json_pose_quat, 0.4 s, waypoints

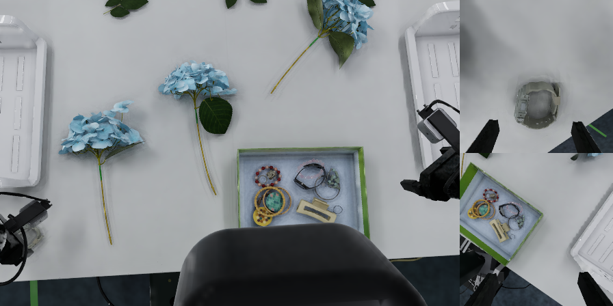R 261 -339 266, 22 24 -95, 57 -82 -7, 87. L 191 477 52, 0 0 -100, -76 -65 0, 79. Camera 166 13 1055, 18 -1 -98, -6 -100 0
{"right": {"position": [0.261, -0.339, 0.266], "rotation": [0.081, -0.942, -0.291, -0.143], "gripper": 0.087}, "left": {"position": [0.191, 0.477, 0.052], "rotation": [0.001, 0.907, -0.420, -0.001], "gripper": 0.079}}

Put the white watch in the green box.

{"right": {"position": [0.262, -0.339, 0.266], "gripper": 0.088}, "left": {"position": [0.196, 0.471, 0.020], "rotation": [0.001, 0.898, -0.440, -0.001], "gripper": 0.078}}
